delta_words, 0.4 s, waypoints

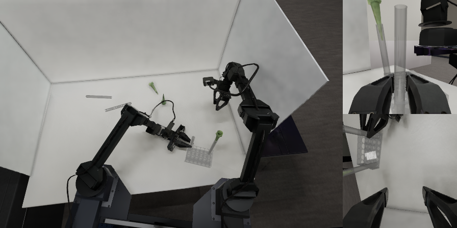R 246 811 503, -24 88 -41, 4 43 90, 51. L 116 921 333, 85 -18 -49, -50 0 -87, 14. Camera 990, 2 87 49, 100 -2 0

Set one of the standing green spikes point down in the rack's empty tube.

R right 0 tipaway 0 open 1 L right 0 tipaway 0 open 16
